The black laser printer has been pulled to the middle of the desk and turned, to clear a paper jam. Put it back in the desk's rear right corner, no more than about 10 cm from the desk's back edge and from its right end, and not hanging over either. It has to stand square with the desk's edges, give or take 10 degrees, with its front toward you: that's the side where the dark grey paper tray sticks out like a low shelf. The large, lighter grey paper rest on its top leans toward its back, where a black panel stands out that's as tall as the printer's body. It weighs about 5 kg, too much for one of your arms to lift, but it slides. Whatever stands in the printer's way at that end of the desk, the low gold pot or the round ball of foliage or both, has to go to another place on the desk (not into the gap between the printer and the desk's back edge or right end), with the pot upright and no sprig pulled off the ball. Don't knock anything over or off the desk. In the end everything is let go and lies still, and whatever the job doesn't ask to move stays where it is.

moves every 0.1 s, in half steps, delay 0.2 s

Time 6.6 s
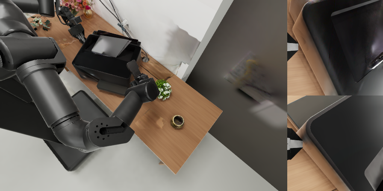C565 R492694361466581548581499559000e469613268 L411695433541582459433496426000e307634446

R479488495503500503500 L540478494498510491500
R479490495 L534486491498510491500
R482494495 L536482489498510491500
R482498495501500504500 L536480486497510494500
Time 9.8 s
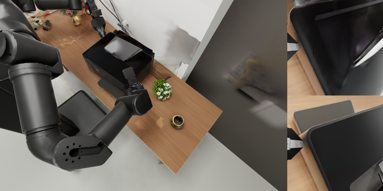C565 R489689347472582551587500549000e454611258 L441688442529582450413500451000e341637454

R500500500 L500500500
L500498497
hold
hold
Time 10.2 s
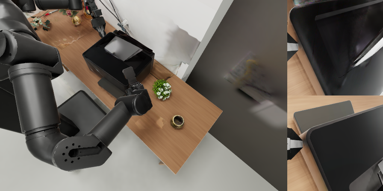C565 R489689347472582551587500549000e454611257 L441687441528582450413500451000e342636454

hold
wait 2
R506488495 L492504500499502499500
R515474489 L484508501499504499500
R529462485500500500514 L475524496499508501500
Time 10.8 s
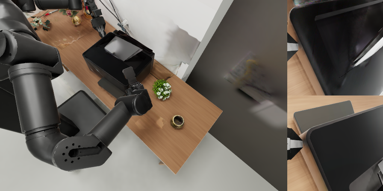C565 R489689347472581550587500549000e454611257 L441687441529581450413500451000e341636454

R535458482499500499512 L469536493500512503500
R555464486496502496534 L470548481500516503500
R567468491493502495527 L472552474500516503500
R576478501492502494540 L483544475500512503500
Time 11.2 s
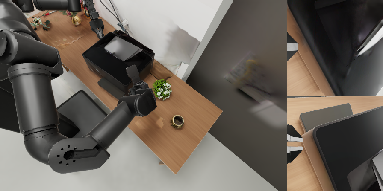C565 R494682344471582550587500550014e455609257 L437691439526581447409501458000e339637454

R577486508490502492530 L493534480500508503500
R567494509489500494519 L497524484499506501500
R566496511489500494531 L499516490
R573498512489502494526 L503512495501502501500
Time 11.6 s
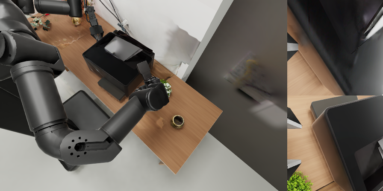C565 R508678344475586545587500550057e464606261 L435698434521580444406501466000e340639452

R576498513489502494517 L506508492
R577498511488500492525 L506504492
R574498511488500492522 L508500490
R569498508488500492516 L509500489
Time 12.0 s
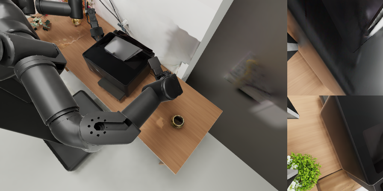C565 R522677347478590538587500549087e476598270 L435700433519581445405500467000e341639451

R547500501490500495500 L509500489
R537502499492500497500 L509498489
R534504499495502497500 L509498489
R535502500493500495500 L509498489
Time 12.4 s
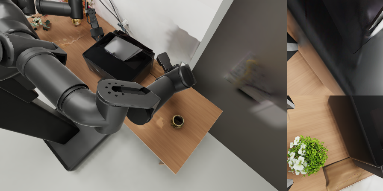C565 R533677350481593533587500550106e486585281 L435700433519581445406500467000e341639451

R528504499495500497500 L509498489
R524500503 L509498489
R518502500496502498500 L509498489
R517500501 L509498489
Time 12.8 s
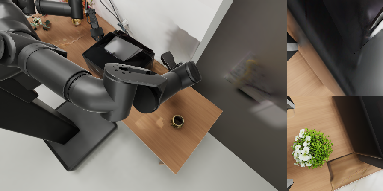C565 R539677350483594530587500550106e490581288 L435700433519581445406499467000e341639451

R515500502 L509498489
R515500502497500497500 L509498489
R515500502 L509498489
R514498501 L509496489
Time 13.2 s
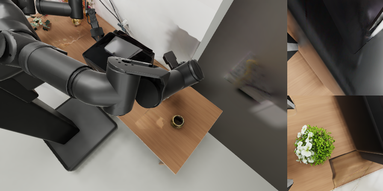C565 R541677351484595528587500549106e492580291 L435701433519581445406499467000e341639451

R510498499 L509496489
R504498499 L509496489
L509496489
L509496489
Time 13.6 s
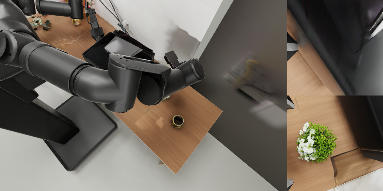C565 R543677351485595527587500550106e492580293 L435701433519581445406499467000e341639451

L509496489
L509496489
L509496489
L509496489
L509496489
L509496489
R494522511 L509496489
R486542523 L509496489
R474558528 L509496489
R473564530 L509496489
R479552522 L509496489
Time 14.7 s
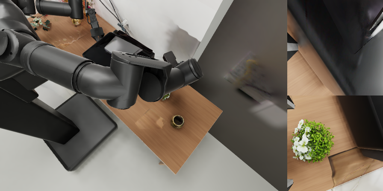C565 R542682354485595528587499549106e494580296 L435701433519581445406499467000e341639451

R481554517 L509496489
R483562520 L509496489
R482566519 L509498489
R487560512 L509496489
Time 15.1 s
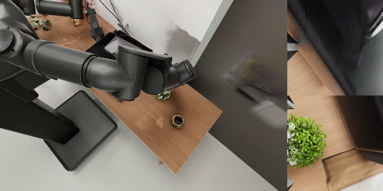C565 R538692359485595528587499549106e496584303 L435701433519581445406499467000e341639451

R490550509 L509496489
R490544509 L509496489
R492540510 L509496489
R491538508 L509496489
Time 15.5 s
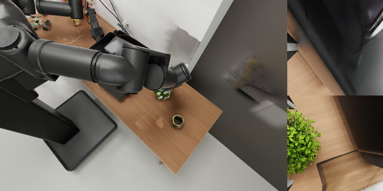C565 R536703362485595527587500549106e497589310 L435701433519581445406499467000e341639451

R494530505 L509496489
R494522505 L509496489
R497512503500500500492 L509496489
R497506503500500500492 L509496489
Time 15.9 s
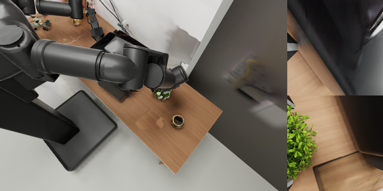C565 R535709364485595527587500549106e497593314 L435701433519581445406499467000e341639451

R499502501500500500484 L509496489
R497502500500500500484 L509496489
R497502500500500500484 L509496489
R496504498499500501484 L509496489
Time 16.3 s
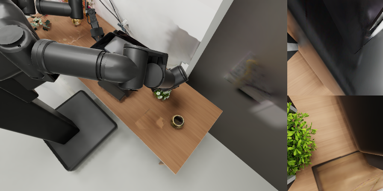C565 R535709364485595527587500549095e497594314 L435701433519581445406499467000e341639451

R495506497499500501484 L509496489
R495508497500500500484 L509496489
R495508497499500499492 L509496489
R495508497497500500492 L509496489
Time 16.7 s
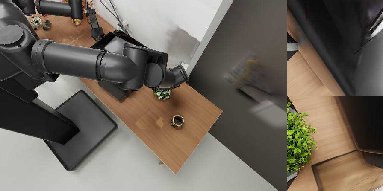C565 R535709365485595528587500549089e497594314 L435701433519581445406499467000e341639451

R493508495499500501492 L509496489
R493508495 L509496489
R493500495 L509496489
R493492495 L509496489
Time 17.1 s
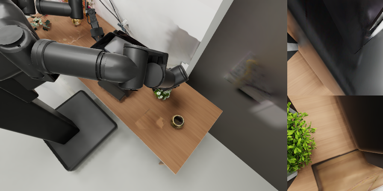C565 R535709365485595528587499549089e497593314 L435701433519581445406499467000e341639451

R495476497 L509496489
R495462497500498500484 L509496489
R497440500500498500484 L509496489
R500424503500500500484 L509496489
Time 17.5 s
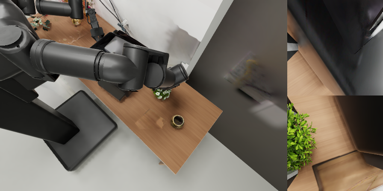C565 R535706364485595527587500549084e497590312 L435701433519581445406499467000e341639451

R501408507501500499492 L509496489
R500402506503500500492 L509496489
R496398496503506500492 L509496489
R494398484503512497490 L509496489
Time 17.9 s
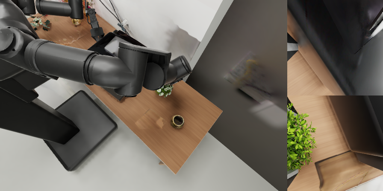C565 R535691363485595526587501549083e495582303 L435701433519581445406499467000e341639451

R486398472504520499490 L509496489
R481396464504526499490 L509496489
R479394462506530500490 L509496489
R477390472510530499490 L509496489
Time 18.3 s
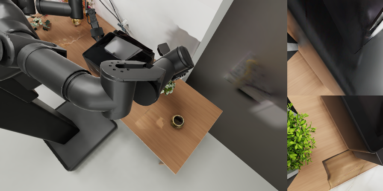C565 R533671355488596525592501538083e488581286 L435701433519581445406499467000e341639451

R482392474510528496490 L509496489
R482402462506526497490 L509496489
R486434470503520497490 L509496489
R491456478503512497490 L509496489
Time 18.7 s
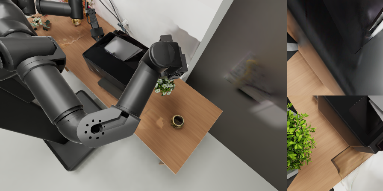C565 R529651346494595529598501518083e477601271 L435701433519581445406499467000e341639451

R493482490 L509496489
R499494499 L509496489
L509496489
L509496489
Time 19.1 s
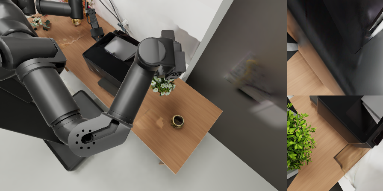C565 R528643342497595532600500510083e474603268 L435701433519581445406499467000e341639451

L509496489
L509496489
L509496489
L509496489
L509496489
L520494477497502497500
L529486463495504494500
L533478459495506491500
L532472458495506491500
L533470456495508491500
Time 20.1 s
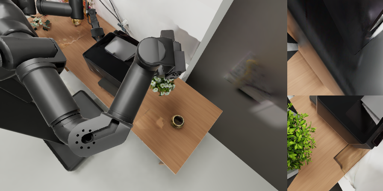C565 R528643343497595531600500510083e474602268 L436701432518581445406499467000e342640451

L539470454493508490500
L539474457493508490500
L535478464495506491500
L528482472496504493500
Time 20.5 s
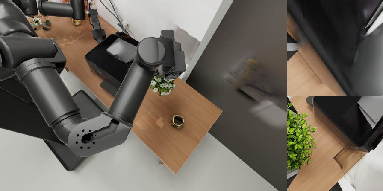C565 R528643343497595531600500510083e474602268 L439699428518580443405500469000e345640450

L528484475497504494500
L531480472497504494500
L530478470497504494500
L530480470496504493500
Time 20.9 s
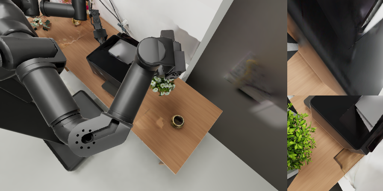C565 R528643343497595531600500510083e474602268 L441698427518580443404501471000e347640450

L530480470496504493500
L530478470496504493500
L537474467496504493500e527504492
L539474468497502494500
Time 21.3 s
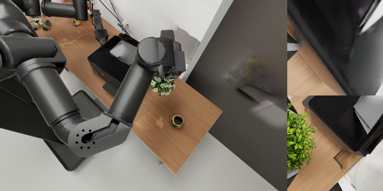C565 R528643343497595531600500510083e474602268 L443697425518580443404500471000e349640450

L534476469497504494500
L528480472497504494500
L528482472496504493500
L528482472496504493500
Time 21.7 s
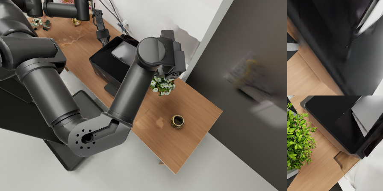C565 R528643343497595531600500510083e474602268 L446695424517580443404500471000e352641449

L530480470496504493500
L530476470497504494500
L529478469497504494500
L529480469496504493500
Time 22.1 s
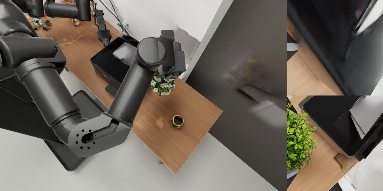C565 R528643343497595531600500510083e474602268 L449695422517580443404500472000e354641448

L529482469496504493500
L530480470497504494500
L528476472497504494500
L527474470496504493500
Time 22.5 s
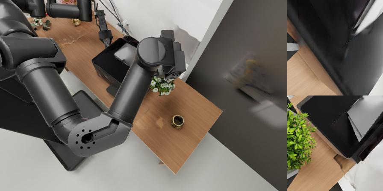C565 R528643343497595531600500510083e474602268 L451694421517580443404501472000e356640448

L527478470496504493500
L529480469496504496500
L529482469496504496500
L527484470497504494500
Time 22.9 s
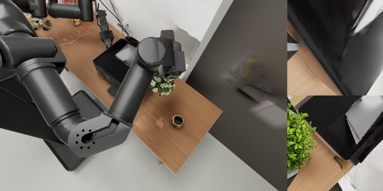C565 R528643343497595531600500510083e474602268 L453693419517580443404501473000e359640447

L527486470497504494500
L527482470497502494500
L527482470496502493500
L527482470496504493500
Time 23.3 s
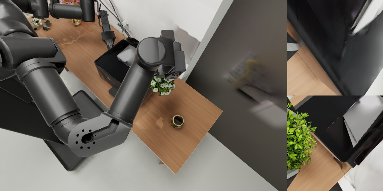C565 R528643343497595531600500510083e474602268 L456692418516580443404500473000e361640446

L529482469497504494500
L527482467497504494500
L527478467497504494500
L526480469495504494500e523488501
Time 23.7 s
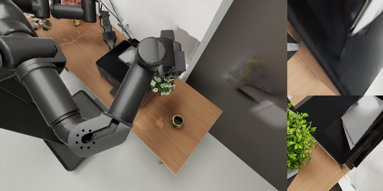C565 R528643343497595531600500510083e474602268 L458692416516580443404501473000e364640446

L527480467495504494500e523488501
L526482469497504494500
L524484470497504494500
L532484466497504494500e527494492
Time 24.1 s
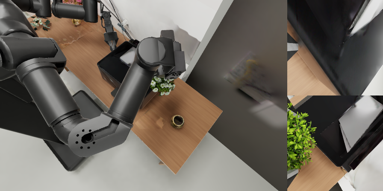C565 R528643343497595531600500510083e474602268 L460691414516580442403501474000e366638446

L532482466497502494500
L545480457498504491500e539488489
L539478462497504494500e531486496
L526480469497504494500
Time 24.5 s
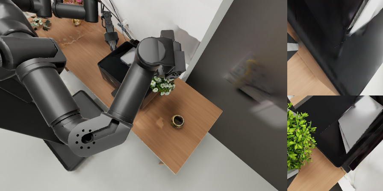C565 R528643343497595531600500510083e474602268 L462691413516580442403501474000e367638445

L523482471497504494500
L526482469497504494500
L527480467497504494500
L527480467496504496500
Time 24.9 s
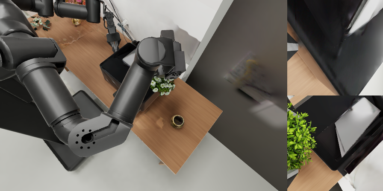C565 R528643343497595531600500510083e474602268 L464690411516580442403501475000e371636445

L526482469496502496500
L530478465495504494500e526484499
L532476466497504494500e527480500
L535474461496504493500e530480500
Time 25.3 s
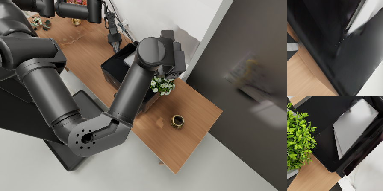C565 R528643343497595531600500510083e474602268 L466689410515580442403500475000e373636444

L534474466499502493500
L529474466496502493500e519490494
L530476468498502491500e521486497
L524474470497504494500
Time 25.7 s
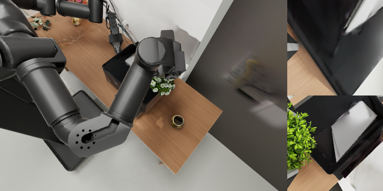C565 R528643343497595531600500510083e474602268 L468688408515580442403500475000e375634445

L520478474497504494500
L517478474496504493500
L514482477496504493500
L514482477496504493500
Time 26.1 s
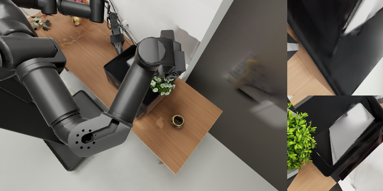C565 R528643343497595531600500510083e474602268 L470687407515580443403500475000e377632445

L514484477495504494500
L500500500500500500500
hold
L500498500
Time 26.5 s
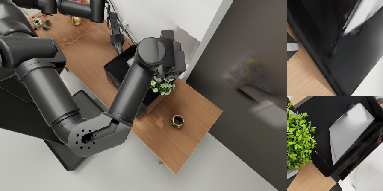C565 R528643343497595531600500510083e474602268 L470687407515580442403501475000e377632445

hold
hold
hold
hold
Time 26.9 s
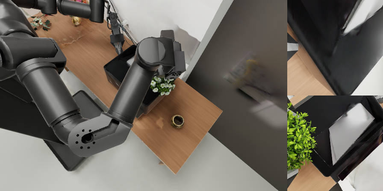C565 R528643343497595531600500510083e474602268 L470687407515580442403501475000e376632445

hold
R478500520 L482488516499500499514
R455500540 L464476532499500499507
R443498551500496500490 L451476547501496501515
R446496551500494500490 L447480542501494501510
R446496551 L445480541500494503508
R466494534 L463490528500494503500
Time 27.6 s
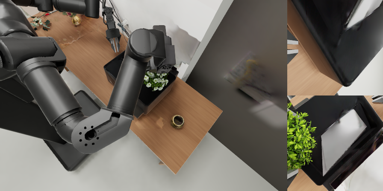C565 R519644350496595531599501510083e476601270 L464682412517580442403502475012e370631450

R467494535500496497490 L463490528501492501513
R457496544 L447486531501488501513
R446494551500496500490 L437484543500486503509
R470490535 L457490527499492501500
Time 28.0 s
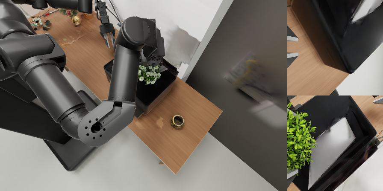C565 R510644358496595531599501512082e480599274 L455678418519580443404502471024e360631455

R471488537502496496490e521484527 L457492527501490501514
R457494544e528468534 L445488531501486501514
R452488551503496497490 L433486539500484503509
R477486537 L455492527500490503500
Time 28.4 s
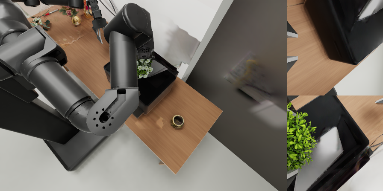C565 R501644366495595530599501514082e484596279 L445675423523580444407502464037e348630459

R474486540501498499490 L456492526501490501514
R459490547 L445488531501486501514
R452488557500498497490 L433488542501484501510
R472488541 L455492527500490503500
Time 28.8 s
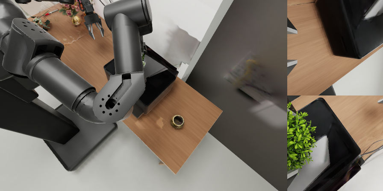C565 R492644373494595530599501516082e489591286 L435672428527580446410501457050e336627461

R474490540503498497490 L455492527500490503514
R458494546503498500490 L445488531500486503513
R446498554 L433486542501482501509
R470498538 L456492526501490501500
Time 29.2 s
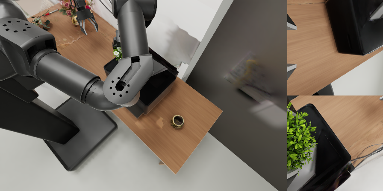C565 R484643381495595530599500517082e494589296 L425669434531580448414501450063e324623461

R468498537500498500490e511476536 L455492527501490501513
R458496546501496499490e512472546 L445488531500488503513
R449496551 L431486543503484503509
R466496534 L455492527501490501500
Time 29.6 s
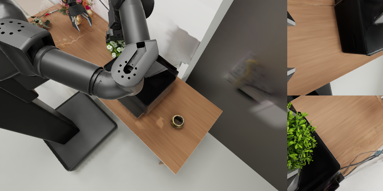C565 R475643390494595531598501518082e496588305 L415666439535580451418501443075e312617460

R468500534 L452492527500490503514
R461500546500498500490 L445488531500486503514
R449502554 L431486543503484503510
R468500537e501480543 L453492526503490503500
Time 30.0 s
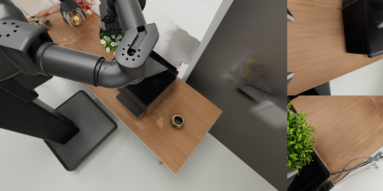C565 R467642398494595531598500520082e498585314 L405663444539579453423500436088e301606459

R474508537500498500490e498484542 L453494529501490504513
R472514549501496499490 L443488530500488503512
R464522559 L430488544503484503509
R478516538 L450496531501488504500
